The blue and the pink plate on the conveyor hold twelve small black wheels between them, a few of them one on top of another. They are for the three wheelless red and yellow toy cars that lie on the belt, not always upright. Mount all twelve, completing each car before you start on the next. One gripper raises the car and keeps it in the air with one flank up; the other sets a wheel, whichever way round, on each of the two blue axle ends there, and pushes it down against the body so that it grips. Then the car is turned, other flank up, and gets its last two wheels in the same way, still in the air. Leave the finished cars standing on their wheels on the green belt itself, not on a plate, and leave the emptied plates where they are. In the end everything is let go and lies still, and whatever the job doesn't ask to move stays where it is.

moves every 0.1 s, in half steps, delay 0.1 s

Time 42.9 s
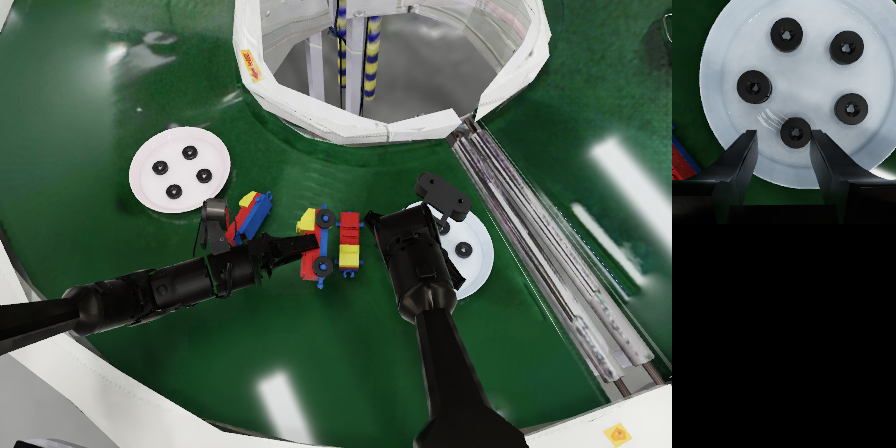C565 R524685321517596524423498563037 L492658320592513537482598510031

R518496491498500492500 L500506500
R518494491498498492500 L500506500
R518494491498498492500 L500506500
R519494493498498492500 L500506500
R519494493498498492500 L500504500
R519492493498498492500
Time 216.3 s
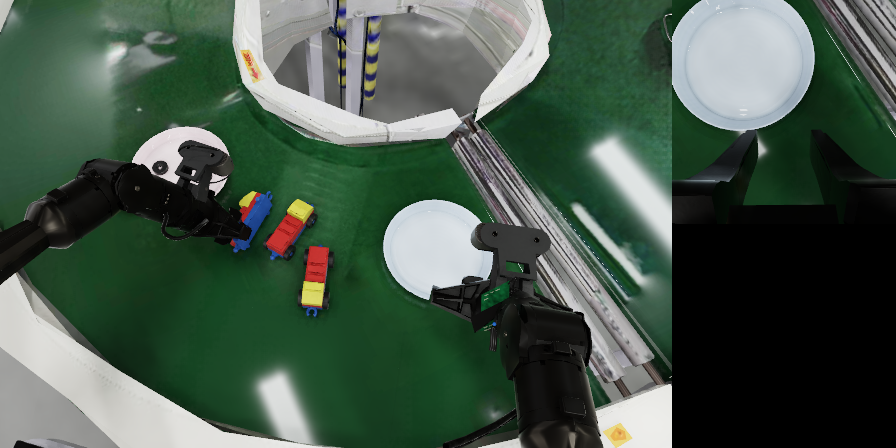C565 R545668300507591542401501516037 L456685336533592522412522542054

L528526494493494491500
L529528492493494491500
L527526493493494491500
L523522494493494491500
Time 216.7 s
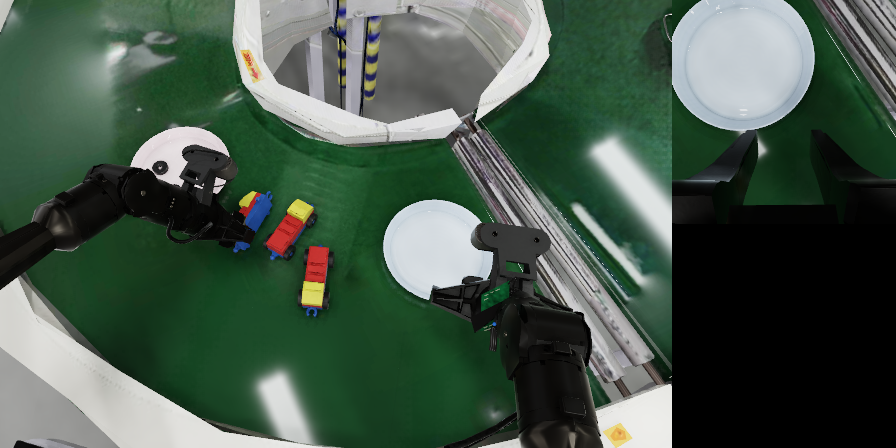C565 R545668300507591542401501516037 L457687336534592522412522542054

L521516494493494491500
L521514494493494491500
L521514494493494491500
L519514495493494491500
L519514495493494491500
L519512495493494491500
L519512495493494491500
L519512495493494491500
L519512495493494491500
L519512495493494491500
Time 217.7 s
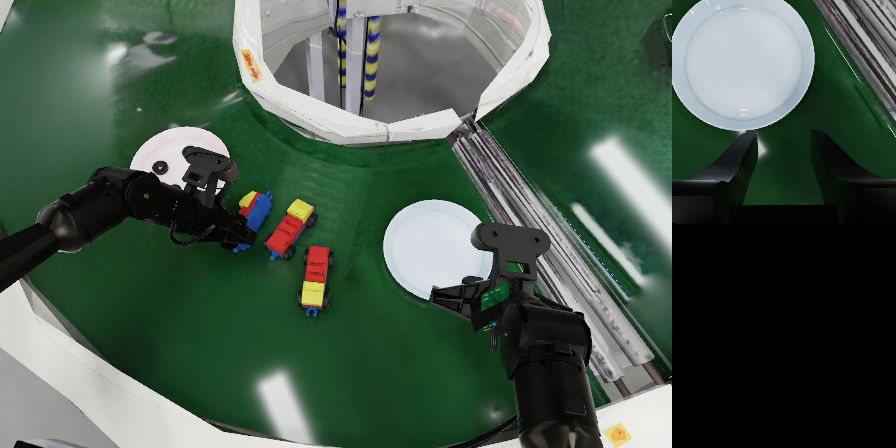C565 R545668300507591542401501516037 L458688336534591522412522542054

L517510495494494493500
L512506497496496495500
L506502498
hold
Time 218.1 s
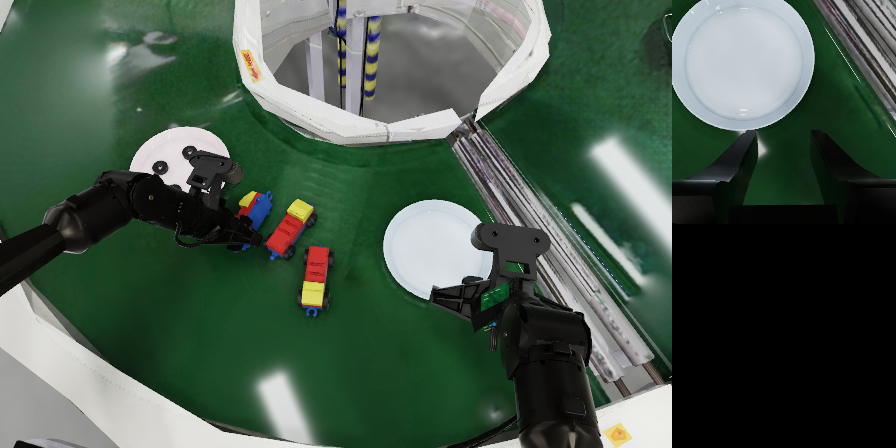C565 R545668300507591542401501516037 L460689335536591521412525540054

hold
L496498501
L490496503
L485494504
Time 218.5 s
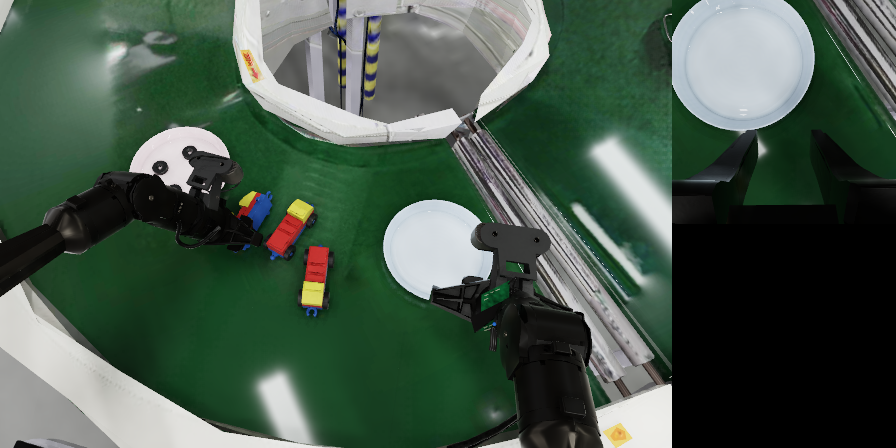C565 R545668300507591542401501516037 L460689335536591521412526539054

L483490505
L485490504
L490490501
L493492498
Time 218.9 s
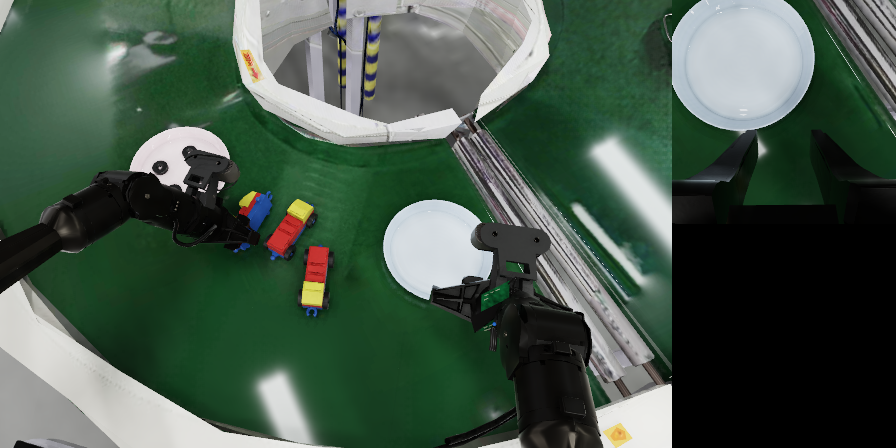C565 R545668300507591542401501516037 L459689336536591521412526539054

L495492497
L495492497
L493492498
L493492498
L496492499
L496492499
L496492499
L496492499
L496492499
L496494499
L496494501
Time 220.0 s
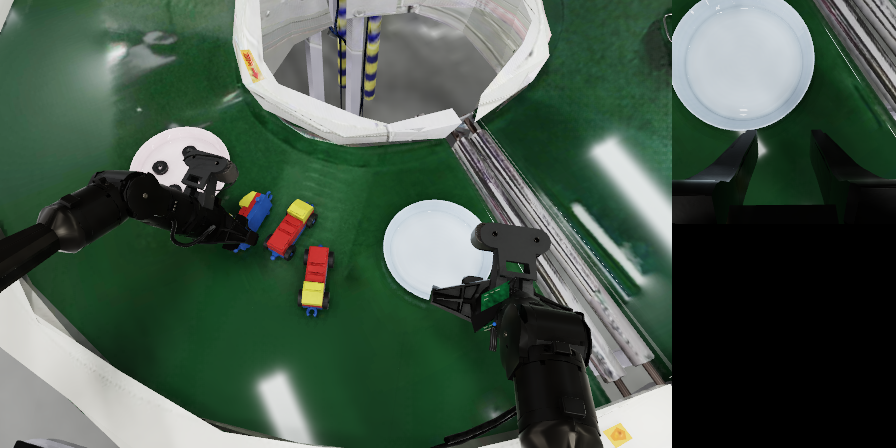C565 R545668300507591542401501516037 L458689335536591521412526539054

L498496501
hold
hold
hold
L500498500500500500460
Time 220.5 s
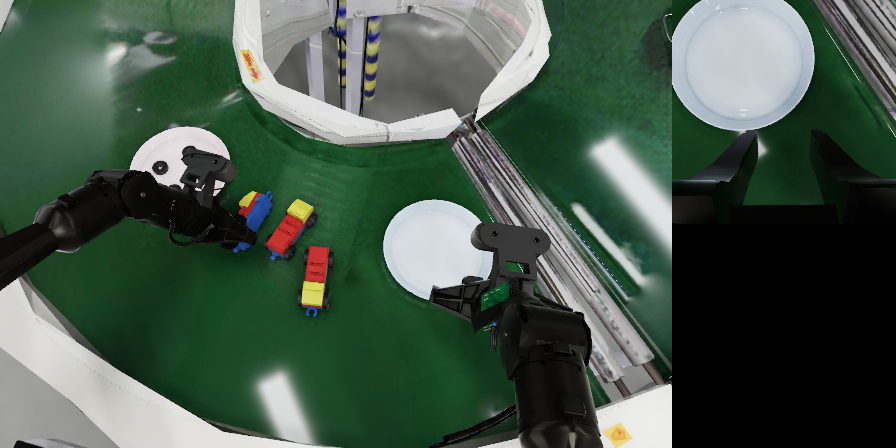C565 R545668300507591542401501516037 L458688335536591521412527539054

L500498500498500501460
L500498500500500500461
L501498502500500500472
L501498502500500500472
